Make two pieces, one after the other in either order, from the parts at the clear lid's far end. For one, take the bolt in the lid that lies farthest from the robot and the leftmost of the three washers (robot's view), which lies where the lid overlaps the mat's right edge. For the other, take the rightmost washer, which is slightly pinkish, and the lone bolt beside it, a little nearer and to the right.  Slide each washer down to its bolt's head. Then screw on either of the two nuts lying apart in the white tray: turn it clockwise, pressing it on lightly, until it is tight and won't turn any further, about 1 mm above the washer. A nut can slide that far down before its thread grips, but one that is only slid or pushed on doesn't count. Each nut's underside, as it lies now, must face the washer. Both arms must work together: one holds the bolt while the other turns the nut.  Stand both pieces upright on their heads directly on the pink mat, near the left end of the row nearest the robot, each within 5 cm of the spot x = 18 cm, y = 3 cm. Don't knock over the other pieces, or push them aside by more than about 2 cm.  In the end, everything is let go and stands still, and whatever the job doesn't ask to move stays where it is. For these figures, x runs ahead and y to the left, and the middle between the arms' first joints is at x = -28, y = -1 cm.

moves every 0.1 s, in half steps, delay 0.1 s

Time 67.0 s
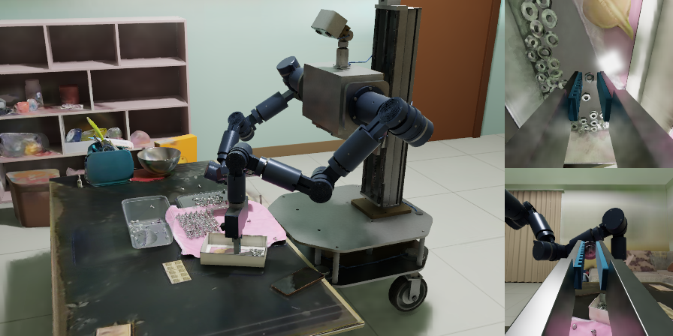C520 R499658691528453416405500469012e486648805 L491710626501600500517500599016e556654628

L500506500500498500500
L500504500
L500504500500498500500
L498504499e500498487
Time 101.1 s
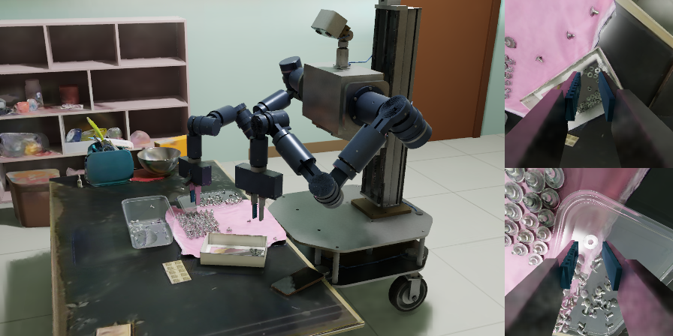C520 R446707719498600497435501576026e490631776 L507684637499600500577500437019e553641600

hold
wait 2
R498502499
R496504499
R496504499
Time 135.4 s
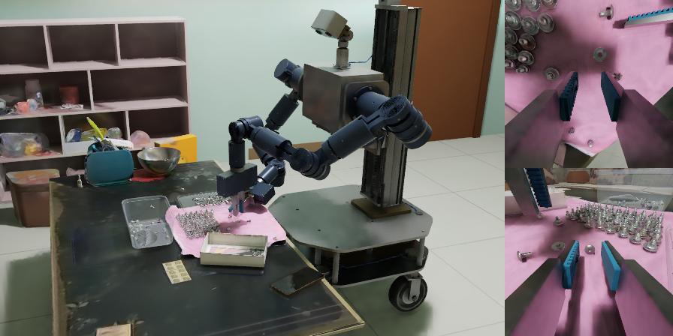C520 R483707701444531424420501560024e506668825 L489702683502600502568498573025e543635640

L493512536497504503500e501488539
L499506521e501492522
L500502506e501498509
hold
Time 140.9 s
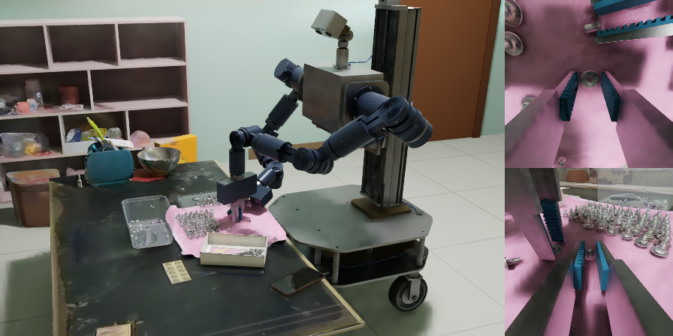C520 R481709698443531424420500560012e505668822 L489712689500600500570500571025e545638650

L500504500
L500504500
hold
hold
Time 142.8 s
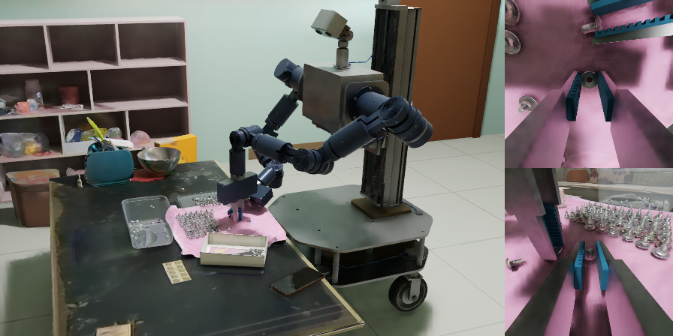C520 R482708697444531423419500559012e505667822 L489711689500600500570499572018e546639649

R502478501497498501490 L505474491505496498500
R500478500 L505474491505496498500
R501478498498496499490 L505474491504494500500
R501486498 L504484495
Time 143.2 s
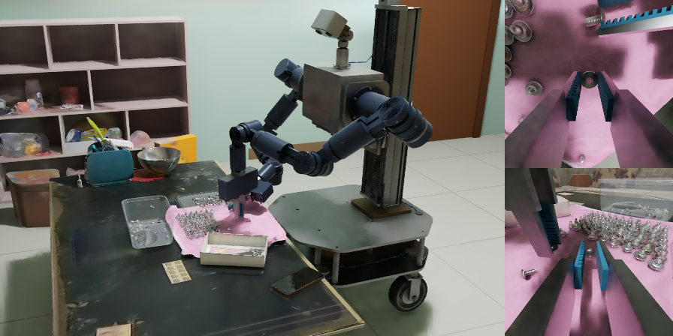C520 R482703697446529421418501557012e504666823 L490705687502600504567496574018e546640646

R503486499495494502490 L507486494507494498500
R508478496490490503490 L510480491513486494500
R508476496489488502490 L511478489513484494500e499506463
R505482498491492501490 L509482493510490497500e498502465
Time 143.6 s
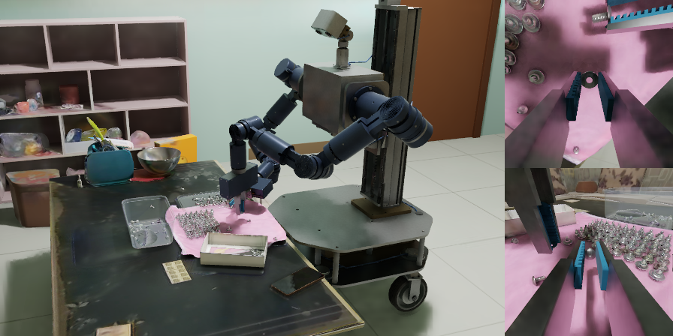C520 R483698696450525417415504552012e502665826 L492701686503599511561489579018e546642642

R505482498493492502490 L510482491510490495500
R508478496490488503490 L510480491515484495500
R507478498489488502490 L511478489515484495500
R505486498493490502490 L509486493510490495500
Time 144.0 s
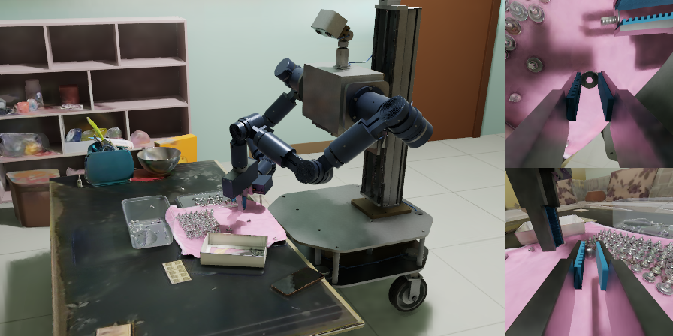C520 R486693696458517411410508544012e499663829 L494696683505597522551478583018e547644635

R505486498492490504490 L508484495510488497500e503504469
R508480496489490502490 L512478492512484496500e506508462
R508478496490488503490 L511478487515486495500
R507484498492490504490 L507484492510490495500
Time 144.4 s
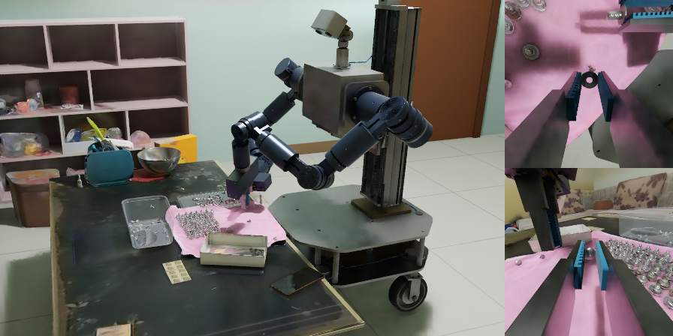C520 R487689695465510407407509536012e497660831 L496692682505595532542469585018e549646630

R505486498492492504490 L509486493510488495500
R508480496490488503490 L511478493514486497500
R508478496489488502490 L512478492515486495500
R505484498492492504490 L507486492510490495500
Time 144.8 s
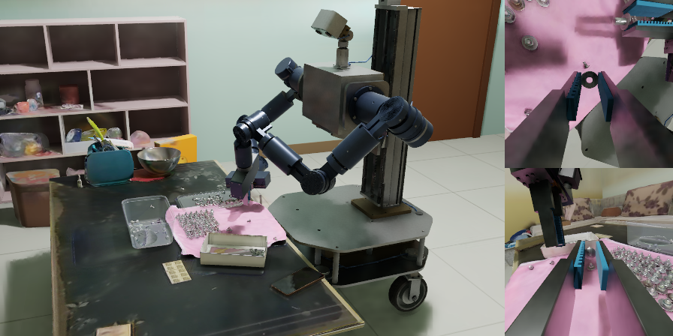C520 R488685694472502404405511528012e493657831 L498688681505591541532459586018e551649627

R505484498492490504490 L507484494510488497500
R508480496489488502490 L508476495515484495500
R508476496488488504490 L511476493515484495500e516514480
R505484498493492502490 L507486494510490497500e510510485
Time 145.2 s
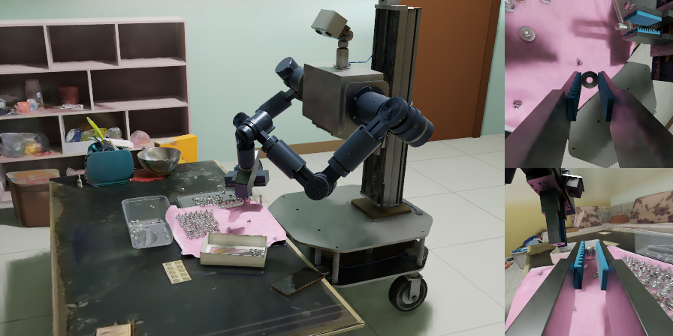C520 R490682694479496402403511520012e490654830 L500684679503587549523452584018e553652625

R507484498493492502490 L506484496510490497500
R510480497489488502490 L508476496515484495500
R510476497488486504490 L508474495517484494500
R505484498492492504490 L505486498510490497500
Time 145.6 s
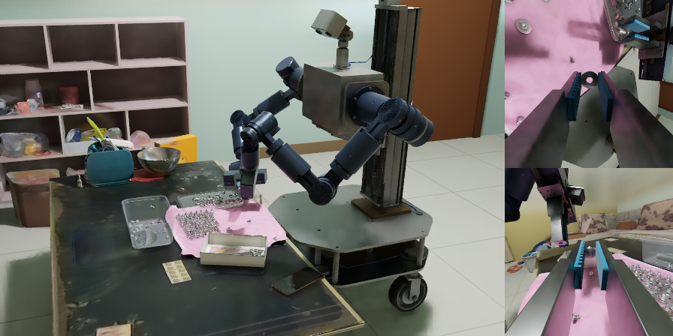C520 R491678694486488402401511512012e488652828 L501679679500582558512443581018e556655623

R505484498492492504490 L504486500508490496500
R510478495489488502490 L504476500513484494500
R510476495489486502490 L506472500517484496500
R510476495489486502490 L506474500517484496500
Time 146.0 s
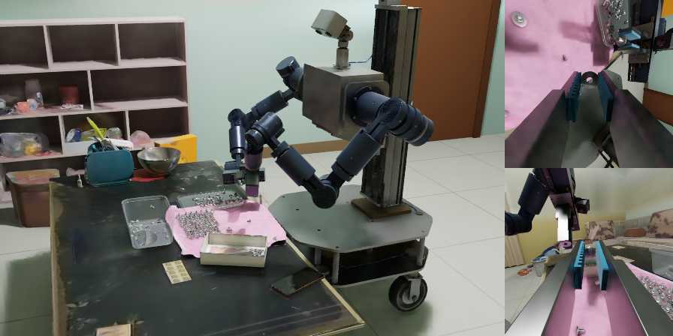C520 R492674693495481402401510504012e485649824 L502675678497576565502435576018e559657623

R510476497486486503490 L504474501517482494500
R511476498486486503490 L506472502517482494500
R507486498493492502490 L504484501508492496500
R506486496493492502490 L501486503508492496500
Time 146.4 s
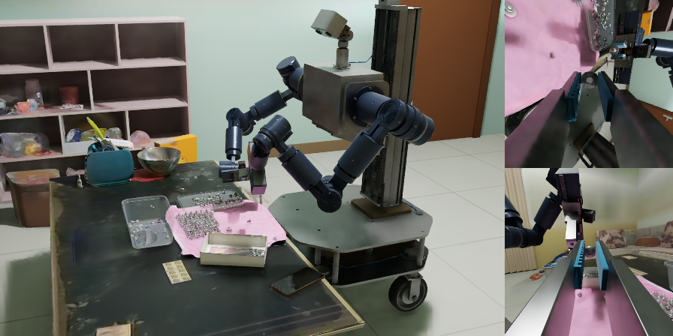C520 R494670693504472404401508493012e484647819 L503669678491568573490427568018e562661625

R508478496489488502490 L500476504515484495500
R511476498489488502490 L502474505517482496500
R507486498493492502490e505506493 L503484503510490497500
R505486498493492502490 L500484504510492497500
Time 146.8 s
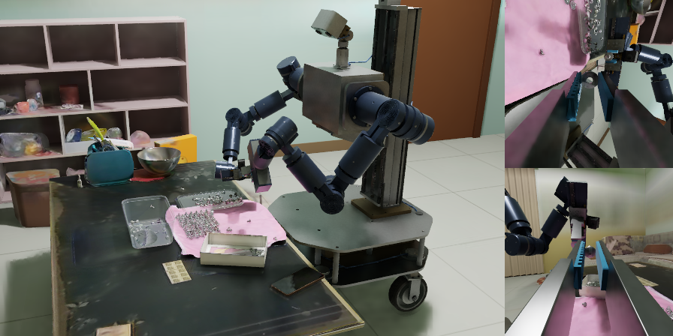C520 R496666692512466407401506485012e483646815 L503665679486562577481422559018e565663627

R510480497489488502490 L500476506512486496500
R512476496489486502490 L499474508515484495500
R508486496493492502490 L500484504510490497500
R505486498493492502490 L500484504510490497500
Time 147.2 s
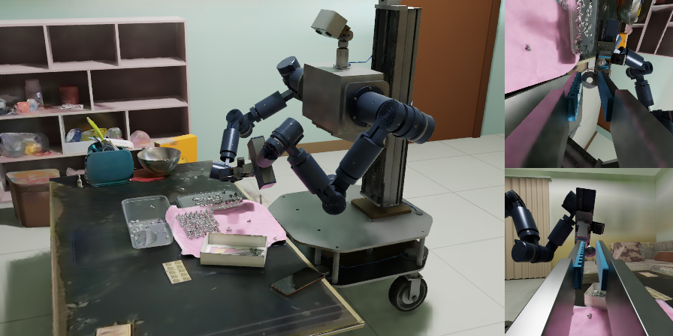C520 R497662691520459411403503477012e484647810 L503660681480555581474417549018e567665630

R509482499489488502490 L499476508515486495500
R511478498489488502490 L498474510515484495500e516512504
R510484497493492502490 L499482508510488497500e513510494
R503494499e508508496 L499494502
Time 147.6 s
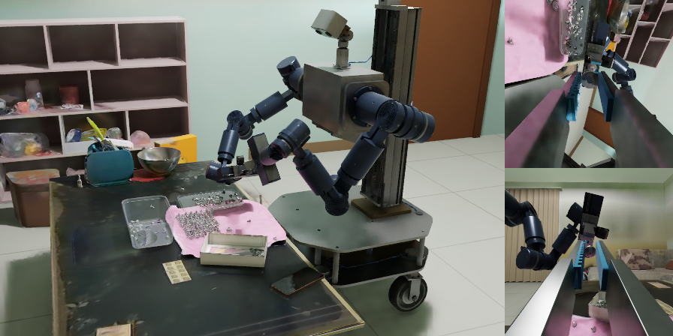C520 R499658691527453416405500469012e485647806 L503655683472547584466414538018e569667632

Re507510503
hold
hold
hold
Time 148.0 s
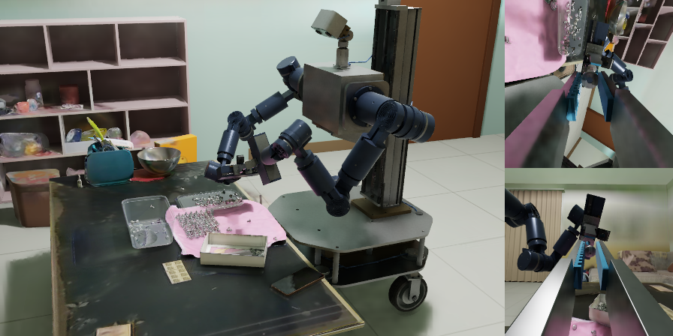C520 R499658691528453416405500469012e486648806 L503655683472547584466414537018e570667632

L499500502
L498502506
L496502505
L496502505
L496500505e500500487
L497500503e500500483
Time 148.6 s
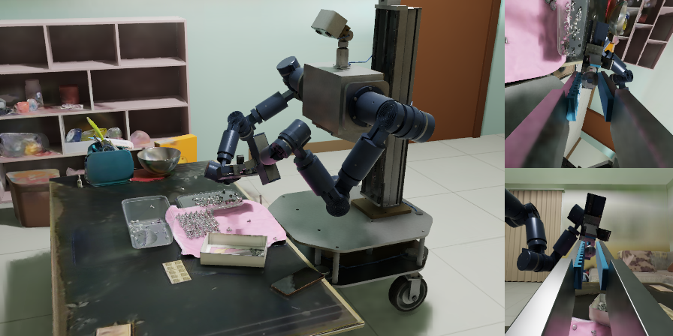C520 R499658691528453416405500469012e486648806 L502655684472547584466414537018e570667632

L497502503
L498502506
L499500504
L499500504
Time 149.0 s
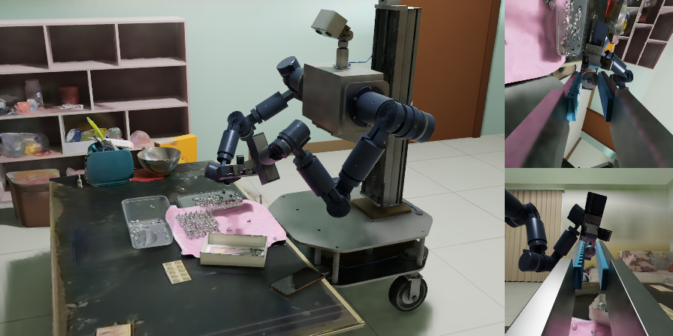C520 R499658691528453416405500469012e486648806 L501656684472547584466414537018e570667631

L499502504
L499502504
L499502504
L499502504e500500489
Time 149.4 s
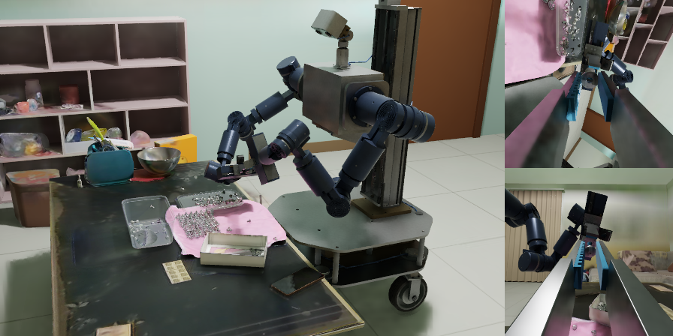C520 R499658691528453416405500469012e486648806 L501656685472547584466414537018e570668631

L499502504e500500487
L499502504
hold
hold
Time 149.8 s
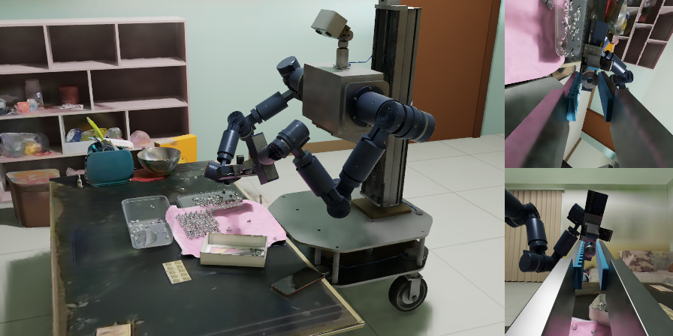C520 R499658691528453416405500469012e486648806 L501656686472547584466414537018e570668630

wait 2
L499502502
L499502504
L499502504
L499504504
L499504504
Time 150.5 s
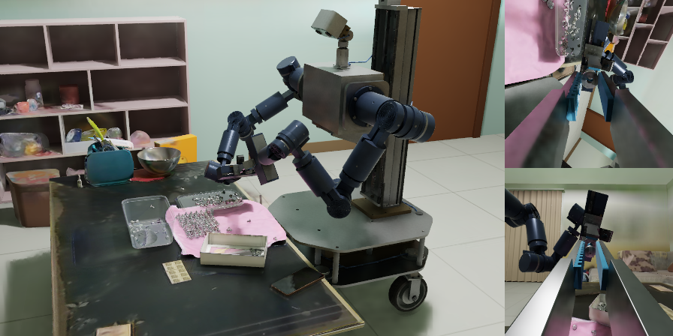C520 R499658691528453416405500469012e486648806 L501656686472547584466414537018e571668630

L499502504
L499502504
hold
hold
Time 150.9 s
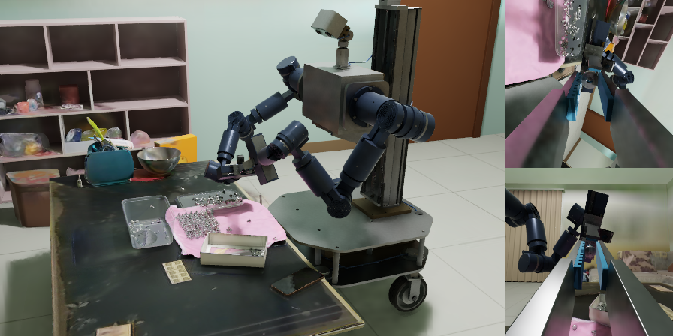C520 R499658691528453416405500469012e486648806 L500657687472547584466414537018e571668630

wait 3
L499502502
L499502504
L499502504
L498502506
L498502506
L499502504
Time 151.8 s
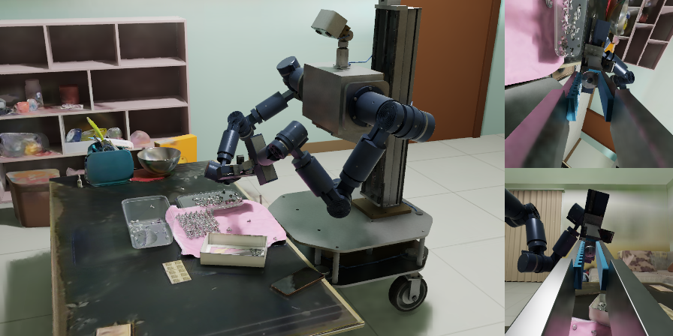C520 R499658691528453416405500469012e486648806 L500657688472547584466414537018e571668631

L499502504
L499502504e500500489
L499502504e500500487
hold
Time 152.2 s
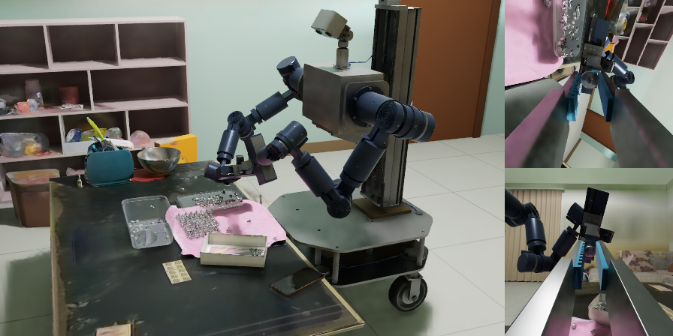C520 R499658691528453416405499469012e486648806 L499658689472547584466414537018e571668631

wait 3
L499502502
L499502504
L499502504
L499502504
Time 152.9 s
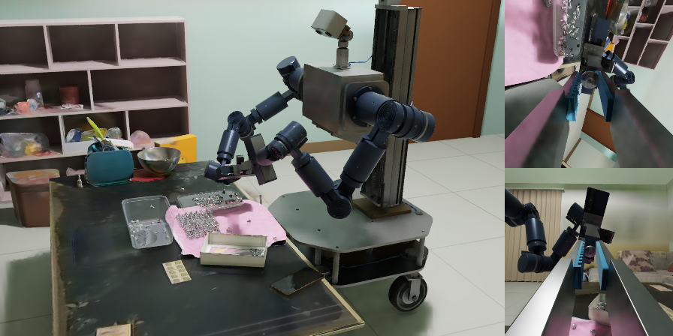C520 R499658691528453416405499469012e486648806 L499658690472547584466414537018e571668630

L499502504
L500502504
L499502504
hold
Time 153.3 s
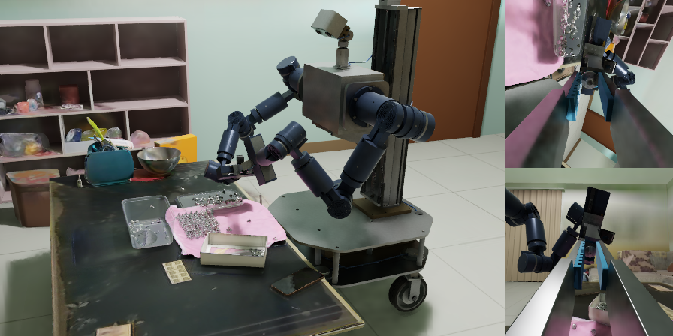C520 R499658691528453416405499469012e486648806 L499659690472547584466414537018e571668630

hold
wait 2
L500500500500500500514
L500500500500500500507
hold
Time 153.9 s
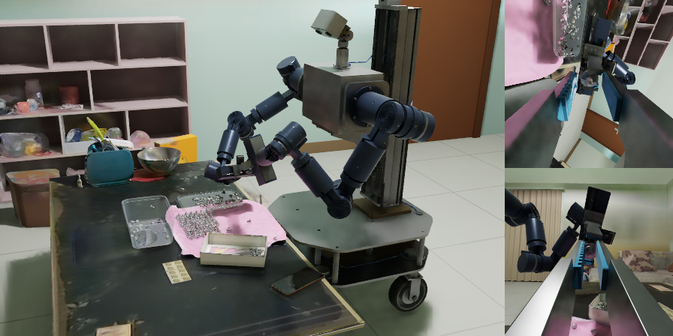C520 R499658691528453416405499469012e486648806 L499659690472547584466414537027e571668631

hold
hold
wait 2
L503494491
L507486481
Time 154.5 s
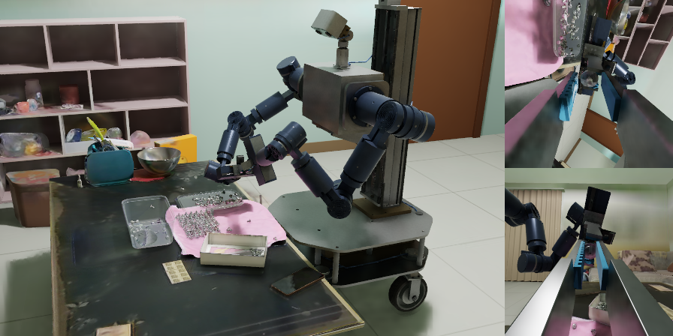C520 R499658691528453416405499469012e486648806 L499659690472547584466414537025e571668630

L508484478
L504488482
L502484490
L503476493
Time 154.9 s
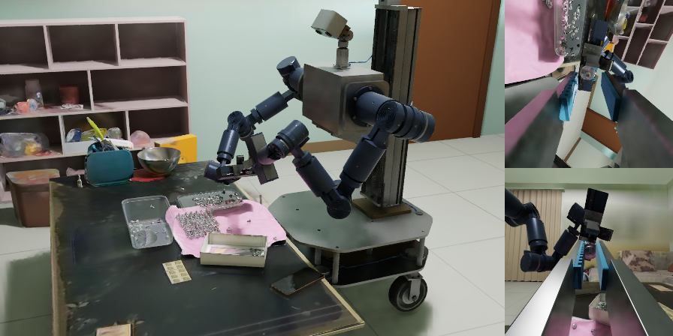C520 R499658691528453416405499469012e486648806 L500656687472547584466414537025e570667628

L502472494
L501476496
L501488498
hold
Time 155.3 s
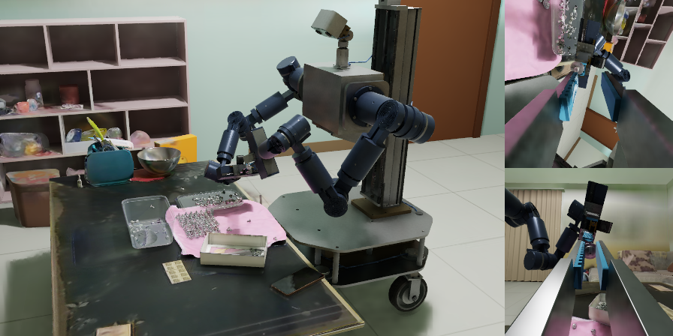C520 R499658691528453416405499469012e486648806 L501651685472547584466414537025e568665627

hold
hold
L499502497e498500499
L496506494497502503500e498498499
L490512492493502506500e497498501
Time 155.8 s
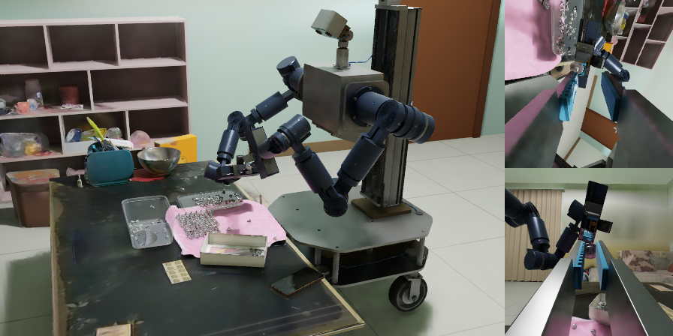C520 R499658691528453416405499469012e486648806 L501651685472547584466414538025e567665627

L485518488491502507500e497498503
L480522484488502510500e495496502
L476526478484502513500e494496504
L476532474480504514500e494496504
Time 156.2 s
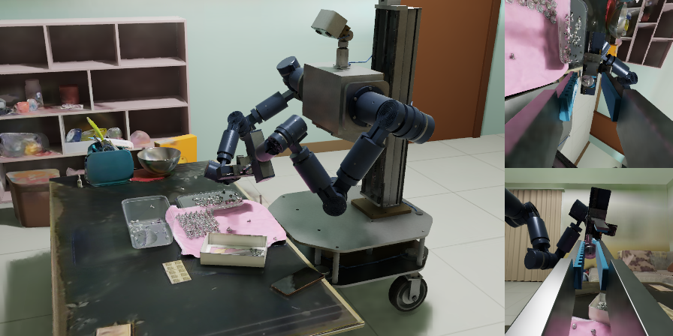C520 R499658691528453416405499469012e486648806 L497655682470552580473415545025e567665628

L474536471477506515500e492494505
L473540469477508517500e493494506
L475544465475510516500e493494506
L476546461471512515500e491492507
